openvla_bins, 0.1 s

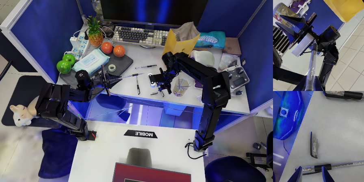R 134 -20 949, -34 53 78, -24 -85 47, 23. L -88 -66 848, 97 -21 13, -15 -92 -37, 8. Camera 894, 1 -47 -88

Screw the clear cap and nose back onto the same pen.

125 131 134 128 128 128 68 128 128 128 128 128 128 0
